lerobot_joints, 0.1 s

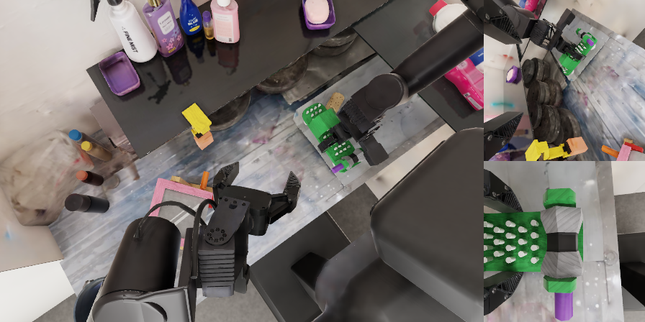R joints -95 -50 151 -118 39 0 41, 236 -252 41, 0 -1 -100, 6 100 -1, 84. L joints -26 54 -13 -151 -34 -63 -68, 251 54 401, 35 -62 -70, 72 66 -22, 103. Camera 188 155 950, 18 -12 -98, -56 -83 0
{"right_j1.pos": -95.4, "right_j2.pos": -50.2, "right_j3.pos": 151.1, "right_j4.pos": -118.3, "right_j5.pos": 39.5, "right_j6.pos": 0.3, "right_j7.pos": 40.6, "right_grip.pos": 82, "left_j1.pos": -26.2, "left_j2.pos": 54.1, "left_j3.pos": -12.8, "left_j4.pos": -150.7, "left_j5.pos": -33.7, "left_j6.pos": -63.4, "left_j7.pos": -67.7, "left_grip.pos": 100}

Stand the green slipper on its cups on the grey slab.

{"right_j1.pos": -96.9, "right_j2.pos": -51.0, "right_j3.pos": 154.2, "right_j4.pos": -119.4, "right_j5.pos": 43.8, "right_j6.pos": 0.4, "right_j7.pos": 38.9, "right_grip.pos": 42, "left_j1.pos": -26.2, "left_j2.pos": 54.1, "left_j3.pos": -12.8, "left_j4.pos": -150.7, "left_j5.pos": -33.7, "left_j6.pos": -63.4, "left_j7.pos": -67.7, "left_grip.pos": 100}
